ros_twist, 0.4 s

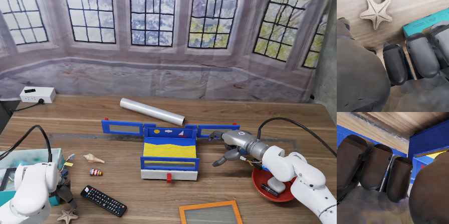R 615 -169 94, 15 38 -91, -98 -7 -19, 88, tips -63 -111 235, -60 -219 235, -17 -140 136, 2 -141 135, 18 -144 125. L 415 323 77, -35 0 -94, 78 55 -30, 63, tips -68 128 230, -67 203 229, -28 144 137, -6 148 132, 11 151 128. Camera -40 31 918, 72 -2 -69, 0 -100 3

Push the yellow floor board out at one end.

right_twist: {linear: {x: -0.069, y: 0.074, z: -0.067}, angular: {x: 0.54, y: -0.03, z: 0.16}}
right_gripper: {position: 0.094}
right_thumb: {thumb_x: -0.001, thumb_y: 0.002, thumb_z: -0.001}
right_index: {index_x: -0.001, index_y: -0.003, index_z: -0.001}
right_middle: {middle_x: 0.000, middle_y: 0.000, middle_z: 0.000}
right_ring: {ring_x: 0.000, ring_y: 0.000, ring_z: 0.000}
right_little: {little_x: 0.000, little_y: 0.000, little_z: 0.000}
left_twist: {linear: {x: 0.059, y: -0.030, z: 0.053}, angular: {x: -0.58, y: 0.32, z: 0.26}}
left_gripper: {position: 0.059}
left_thumb: {thumb_x: 0.001, thumb_y: 0.003, thumb_z: 0.000}
left_index: {index_x: 0.000, index_y: 0.000, index_z: 0.000}
left_middle: {middle_x: 0.000, middle_y: 0.000, middle_z: 0.000}
left_ring: {ring_x: 0.000, ring_y: 0.000, ring_z: 0.000}
left_little: {little_x: 0.000, little_y: 0.000, little_z: 0.000}
